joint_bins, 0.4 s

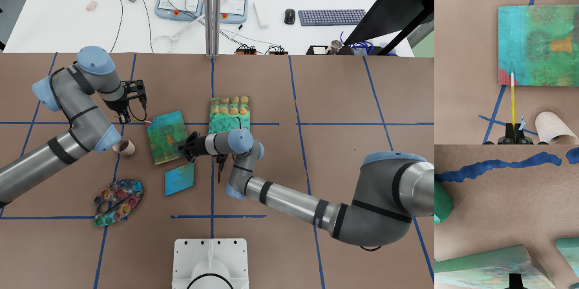R joints 26 -35 45 -6 107 187, 465 123 34, 14 74 -66, -98 18 0, 0. L joints -50 -122 -89 -86 -118 25, 566 332 110, -3 13 -99, -96 -29 -1, 5. Camera 194 -4 829, 34 -2 -94, -1 -100 2

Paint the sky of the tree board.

128 128 128 128 128 128 1 125 127 120 138 126 132 0
